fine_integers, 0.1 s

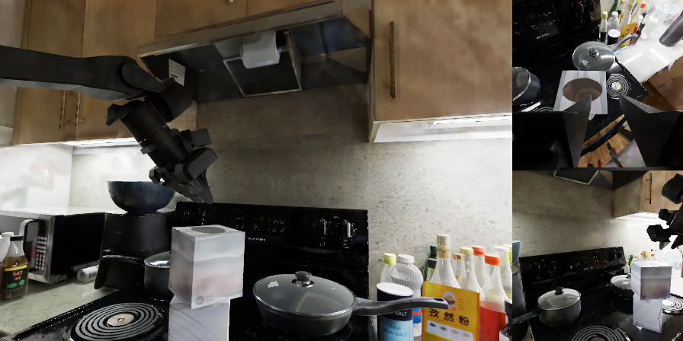R 343 -171 325, 50 -44 -75, -65 -76 1, 42. Camera -122 -371 340, 98 20 8, 20 -98 3
34252,-17087,32478,25491,-9395,9670,4170

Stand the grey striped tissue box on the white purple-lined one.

done
